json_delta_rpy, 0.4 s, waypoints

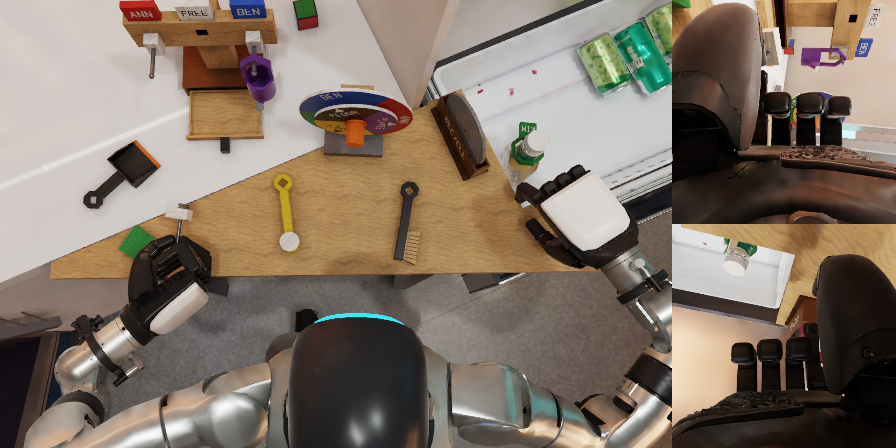R 244 -257 78, 16 57 -81, 73 48 49, 32, tips -64 76 186, -70 127 191, -56 85 122, -74 95 116, -93 101 109. L 211 265 53, 90 -2 -43, 3 100 2, 5, tips -24 -83 190, -25 -110 194, -29 -83 134, -49 -87 131, -70 -93 128. Camera 81 27 878, 18 0 -98, -1 -100 0

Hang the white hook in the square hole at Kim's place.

{"right": {"position": {"x": -0.1, "y": 0.0, "z": -0.2}, "grip": 0.36, "thumb": {"thumb_x": 0.0, "thumb_y": 0.2, "thumb_z": -0.1}, "index": {"index_x": 0.1, "index_y": -0.8, "index_z": -0.3}}, "left": {"position": {"x": 41.1, "y": -12.9, "z": 28.6}, "rotation": {"roll": -15.8, "pitch": -2.4, "yaw": 12.7}, "grip": 0.00, "thumb": {"thumb_x": 0.0, "thumb_y": 0.2, "thumb_z": 0.1}}}
